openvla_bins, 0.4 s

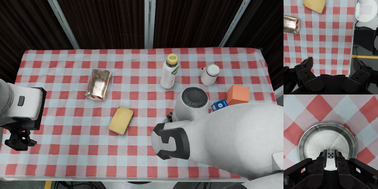R 152 147 861, 3 43 90, 72 62 -32, 17. L -295 89 590, 1 40 91, 0 91 -40, 85. Camera 886, -1 -39 -92

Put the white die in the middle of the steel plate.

128 128 128 128 128 127 0 128 128 128 128 128 128 255
